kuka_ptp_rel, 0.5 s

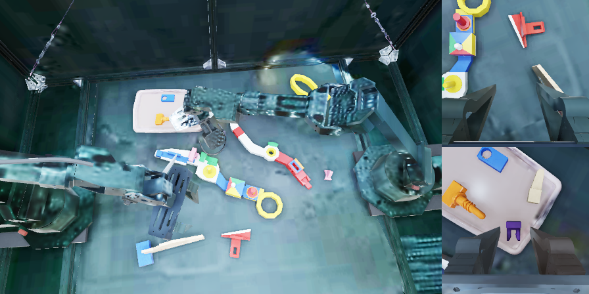R joints -19 45 -32 -16 64 -130, 241 78 44, 30 12 -94, 45 -89 3, 42. L joints -5 -4 30 -7 44 -161, -59 91 129, -13 -34 -93, -93 36 0, 54. Camera -168 27 795, 37 -3 -93, -9 -100 -1

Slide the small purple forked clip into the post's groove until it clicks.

R: PTP_REL {A1 -0.42, A2 1.22, A3 0.80, A4 0.32, A5 -2.03, A6 -0.02}
R: GRIP(41.2)
L: PTP_REL {A1 0.11, A2 -0.02, A3 0.01, A4 -0.05, A5 0.01, A6 0.14}
L: GRIP(55.2)
